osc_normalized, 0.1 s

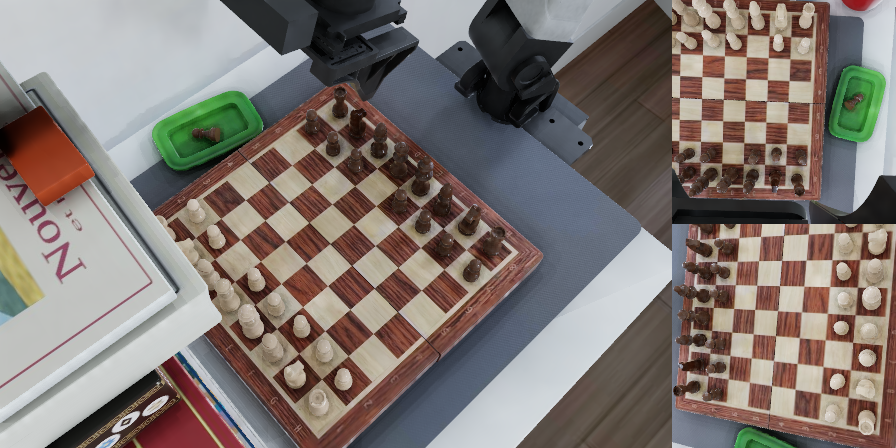R 180 -70 128, 32 -1 -95, 1 -100 2, 55. Camera 438 209 573, -30 -34 -89, -75 66 -1

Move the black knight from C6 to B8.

[-0.006, 0.002, -0.010, 0.000, 0.005, 0.000, -1.00]
